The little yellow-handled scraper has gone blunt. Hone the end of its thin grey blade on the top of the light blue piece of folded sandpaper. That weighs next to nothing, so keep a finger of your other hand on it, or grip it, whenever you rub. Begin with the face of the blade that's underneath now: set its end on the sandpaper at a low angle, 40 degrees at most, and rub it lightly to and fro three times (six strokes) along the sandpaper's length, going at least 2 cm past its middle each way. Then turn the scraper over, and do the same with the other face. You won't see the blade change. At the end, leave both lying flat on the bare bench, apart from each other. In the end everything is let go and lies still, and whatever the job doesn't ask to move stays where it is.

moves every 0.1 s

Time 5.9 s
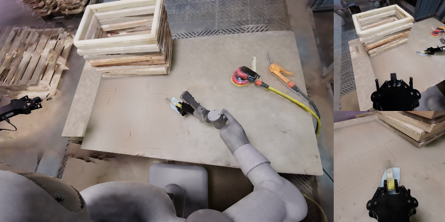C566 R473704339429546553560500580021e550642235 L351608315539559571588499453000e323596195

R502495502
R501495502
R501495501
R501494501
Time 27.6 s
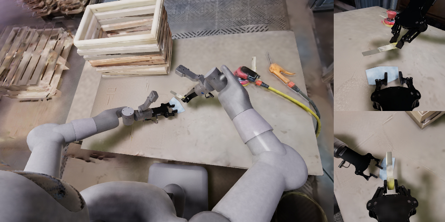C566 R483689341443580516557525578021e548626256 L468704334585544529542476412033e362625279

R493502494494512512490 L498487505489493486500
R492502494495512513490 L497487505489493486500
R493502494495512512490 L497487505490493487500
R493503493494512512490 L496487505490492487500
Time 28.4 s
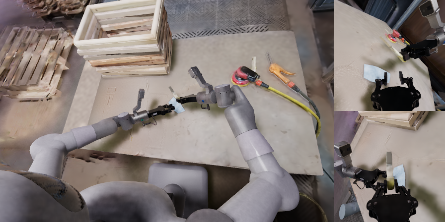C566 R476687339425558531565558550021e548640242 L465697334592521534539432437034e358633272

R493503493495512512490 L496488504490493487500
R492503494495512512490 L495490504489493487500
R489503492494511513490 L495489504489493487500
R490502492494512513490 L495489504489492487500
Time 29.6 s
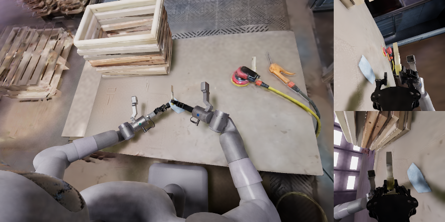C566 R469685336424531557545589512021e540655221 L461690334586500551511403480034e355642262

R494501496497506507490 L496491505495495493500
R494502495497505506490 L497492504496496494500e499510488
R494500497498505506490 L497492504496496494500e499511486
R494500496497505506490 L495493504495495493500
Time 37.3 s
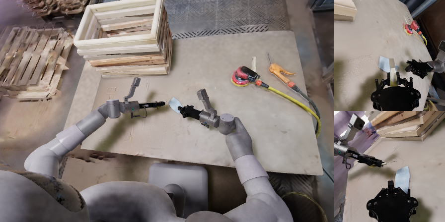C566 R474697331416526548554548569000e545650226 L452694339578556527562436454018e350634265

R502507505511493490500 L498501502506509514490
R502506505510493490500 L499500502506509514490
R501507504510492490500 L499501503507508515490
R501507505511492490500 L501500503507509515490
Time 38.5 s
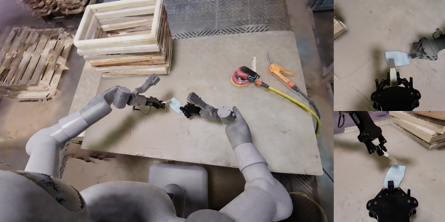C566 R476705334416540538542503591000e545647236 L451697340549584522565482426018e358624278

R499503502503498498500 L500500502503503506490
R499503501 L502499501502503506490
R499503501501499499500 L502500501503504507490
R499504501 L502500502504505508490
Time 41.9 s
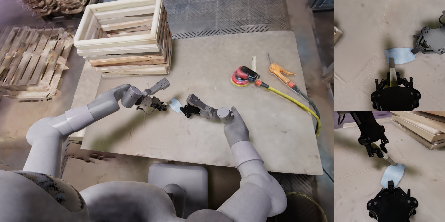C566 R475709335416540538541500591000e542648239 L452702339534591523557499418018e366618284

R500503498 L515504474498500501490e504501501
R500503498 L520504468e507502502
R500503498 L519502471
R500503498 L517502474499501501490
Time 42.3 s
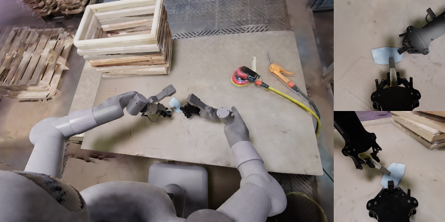C566 R475709335416540538541500591000e542648239 L458703329533592523558499418018e368619284

R500503498 L511501482
R500503498 L507501489
R500503498 L496501503
R500503498 L490502510498501501490e500488504
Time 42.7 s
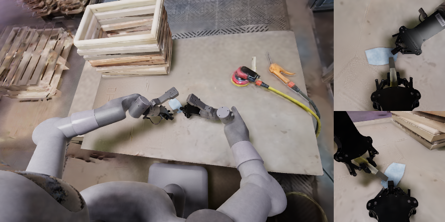C566 R475709335416540538541500591000e542648239 L460703327534592521557498418018e369620284

R500503498 L482502520e499483506
R500503498 L476502528
R500503498 L478502527
R500503498 L479502524500499502490
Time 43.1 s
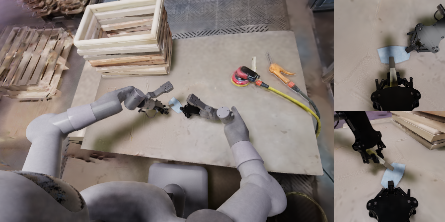C566 R475709335416540538541500591000e542648239 L453704336532592520556498417018e368615286

R500503498 L486501515
R500503498 L493500507
R500503498 L503500494
R500503498 L509501486
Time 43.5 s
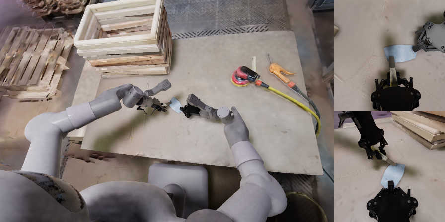C566 R475709335416540538541500591000e542648239 L451704338531593521557500418018e369614286

R500503498 L516501476498500500490
R500503498 L520502471e506502501
R500503498 L520502471e507501502
R500503498 L517501475499502501490
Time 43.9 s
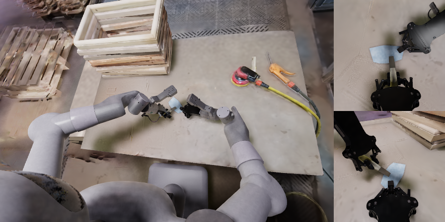C566 R475709335416540538541500591000e542648239 L458705329530593520558499418018e370615286

R500503498 L511501484
R500503498 L506501490
R500503498 L496501503
R500503498 L491501510499500501490
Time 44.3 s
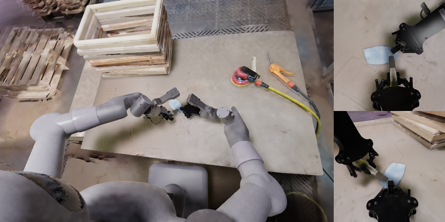C566 R475709335416540538541500591000e542648239 L460705327530593518556498417018e371615287

R500503498 L482502521
R500503498 L478502526
R500503498 L477502526499499501490
R500503498 L479501524e501487504
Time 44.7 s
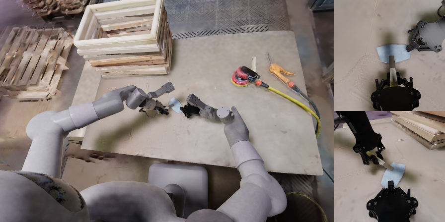C566 R475709335416540538541500591000e542648239 L453706336530594517556497417018e371613287

R500503498 L486500516e502490503
R500503498 L493499508
R500503498 L504500494
R500503498 L510500487500500501490
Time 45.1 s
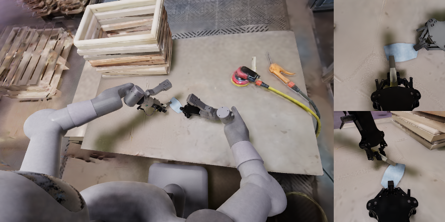C566 R475709335416540538541500591000e542648239 L450706339528594518557499418018e371611288

R500503498 L517501476
R500503498 L521501471
R500503498 L520502471498501500490
R500503498 L518501474
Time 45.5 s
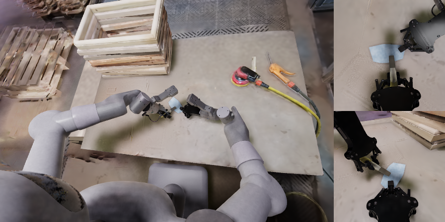C566 R475709335416540538541500591000e542648239 L457706328527595518558499418018e373613288

R500503498 L512501483e506499502
R500503498 L506501491e504496502
R500503498 L496500504
R500503498 L490501511499500501490
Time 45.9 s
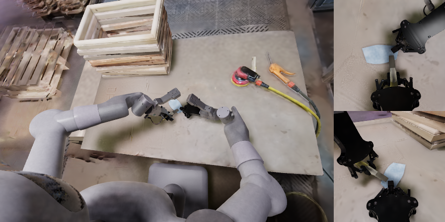C566 R475709335416540538541500591000e542648239 L460707326528595517557498418018e374613288

R500503498 L482501521
R500503498 L478501527
R500503498 L478502526499499502490
R500503498 L481502523
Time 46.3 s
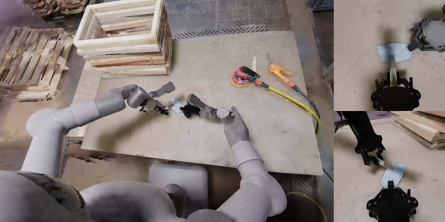C566 R475709335416540538541500591000e542648239 L453707335527595516557497418018e374611289

R500503498 L489501513
R500503498 L494500506
R500503498 L497500502
R500503498 L498498502
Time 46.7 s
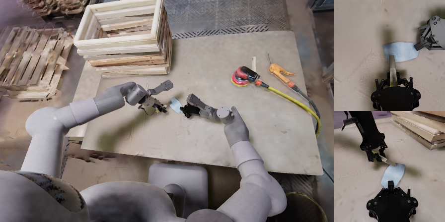C566 R475709335416540538541500591000e542648239 L450707338526595516557498418018e374609289

R500503498 L499496501e501492502
R500503498 L497489500e498488502
R500503498 L497483499
R500503498 L494481498
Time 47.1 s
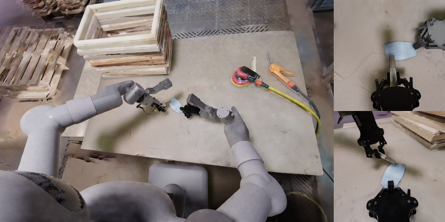C566 R475709335416540538541500591000e542648239 L449703338526595515557498418018e373606289

R500503498 L493480497
R500503498 L495487498
R500503498 L498494499
R500503498 L500498499
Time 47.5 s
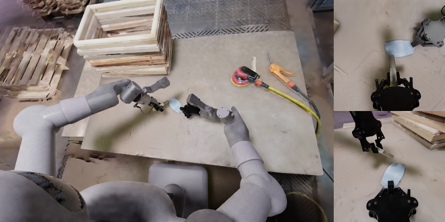C566 R475709335416540538541500591000e542648239 L447699337526595516557498418018e370604289

R500503498
R500503498
R500503498
R500503498
R500503498
R500503498
R500503498
R500503498
R500503498
R500503498
R500503498 L494500494
R500503498 L487500488501500499490
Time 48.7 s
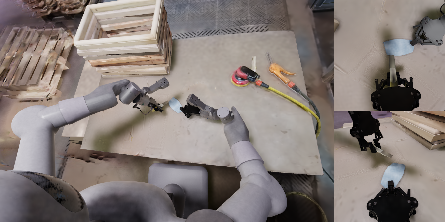C566 R475709335416540538541500591000e542648239 L446699336526595516557498418018e368603288

R500503498 L484502486502500498490
R500503498 L484504486503500497490
R500503498 L485508485502500497490
R500503498 L486510486502500497490
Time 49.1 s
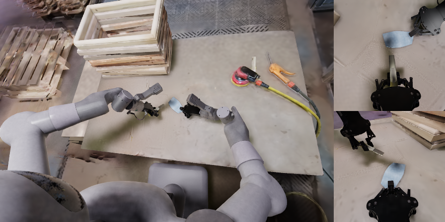C566 R475709335416540538541500591000e542648239 L440700331530593520557499418018e358604284

R500503498 L488511488502500497490
R500503498 L489511488502500497490
R500503498 L491512490502500497490
R500503498 L492513491
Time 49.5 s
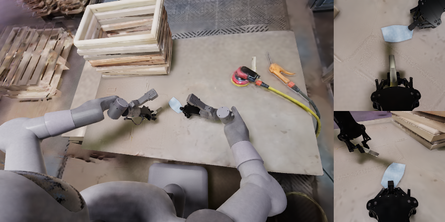C566 R475709335416540538541500591000e542648239 L436704327534591523557499418018e352606280

R500503498 L495509494
R500503498 L497508495
R500503498 L498508496
R500503498 L497509496
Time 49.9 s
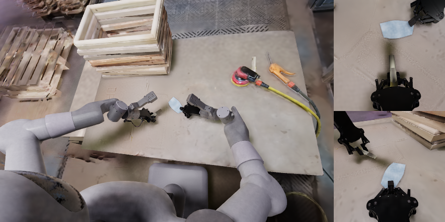C566 R475709335416540538541500591000e542648239 L435706326535591523557499418018e351607279

R500503498 L498507498
R500503498 L498507498
R500503498 L498507498
R500503498 L499506499
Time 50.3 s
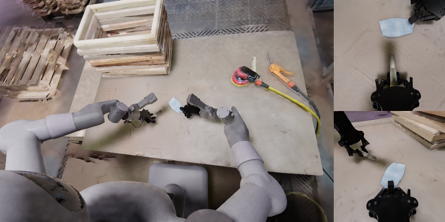C566 R475709335416540538541500591000e542648239 L434708325535591523557499418018e351608279

R500503498 L499506500
R500503498 L500506499
R500503498 L500505499
R500503498 L501503499
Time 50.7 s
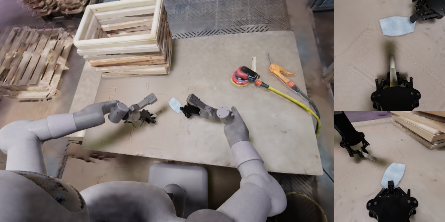C566 R475709335416540538541500591000e542648239 L434709325534591523557499418018e351608279

R500503498 L501502499
R500503498 L501502499
R501503498 L500502499
R500503498 L500502499
R500503498
R500503498
R500503498
R500503498
R500503498
R500503498
R500503498
R501503498 L500500500500500500518
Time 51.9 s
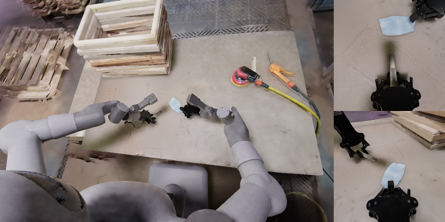C566 R475709335416540538541500591000e542648239 L434710325534591523557499418018e352608279

R500503498 L500500500500500500518
R500503498 L500500500500500500515
R500503498
R500503498
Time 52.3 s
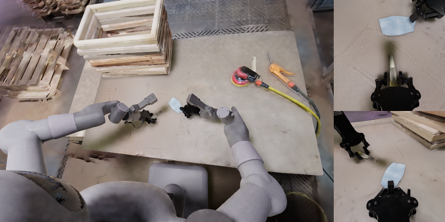C566 R475709335416540538541500591000e542648238 L434710325534591523557499418034e351608279

R500503498
R500503498
R501498498 L500494500
R502492498 L499489499
R504488497 L497486499
R505485499 L495486499
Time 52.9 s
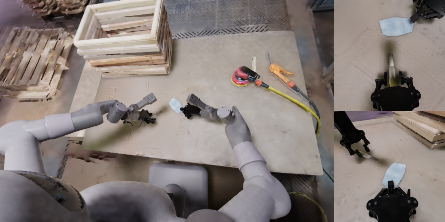C566 R476707334417542536540501591000e544647237 L434707324534591522557499418034e350606278

R507485500501500500528 L494486498
R508485500501500500528 L493487497
R508485499501500501522 L493487496
R508486498501500501505 L492488496
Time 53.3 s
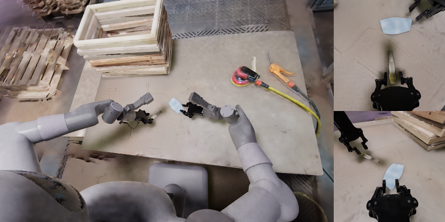C566 R479703333417542536540501591027e547645235 L431703323534591522557499418034e347604277

R508486498 L493487497
R508486498 L493487497
R506485499 L495487498
R504485499 L496487498
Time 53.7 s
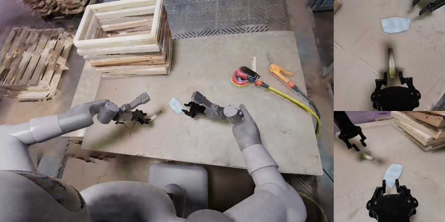C566 R482698332417542537540501591028e550643233 L429698321534591522557499418034e344602274

R502489500 L498491499
R501494501 L499496501
R500496502
R500496502
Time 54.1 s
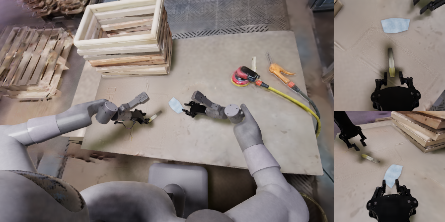C566 R482697332417542537540500591028e551642233 L428697321534591522557499418034e343601274

R500497501
R500498501
hold
hold
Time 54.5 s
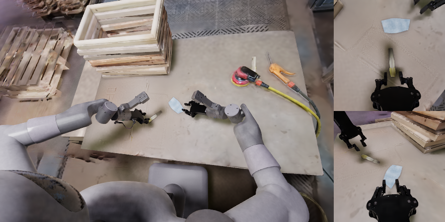C566 R482696332417541537540500591028e551642233 L428696321534591523557499418034e343601274

hold
hold
hold
hold
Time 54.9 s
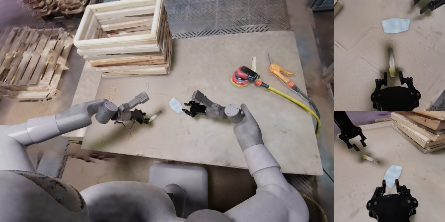C566 R482696332417541537540500591028e551642233 L428696321534591523557499418034e343601274

hold
hold
hold
hold
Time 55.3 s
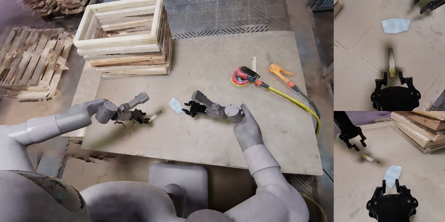C566 R482696332417541537540500591028e551642233 L428696321534591523557499418034e343601274

hold
hold
hold
hold
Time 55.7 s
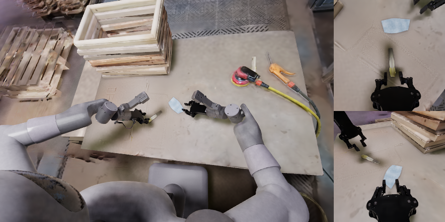C566 R482696332417541537540500591028e551642233 L428696321534591523557499418034e343601274

done
